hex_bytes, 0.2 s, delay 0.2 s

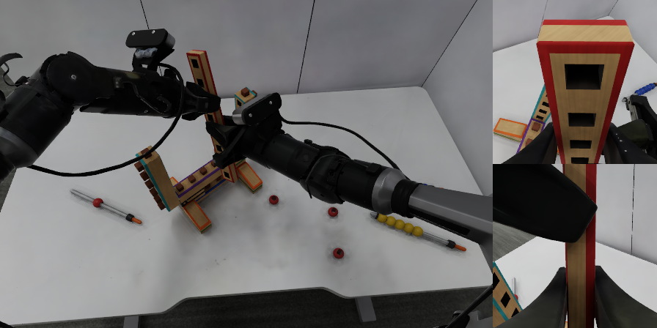R -58 427 359, -77 19 61, 64 17 75, 16. L -73 379 371, 64 61 48, 75 -35 -56, 31. Camera 704, -1 84 54, 100 1 0

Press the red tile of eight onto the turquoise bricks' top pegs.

800800800800800800FFF8008008008007FE806898
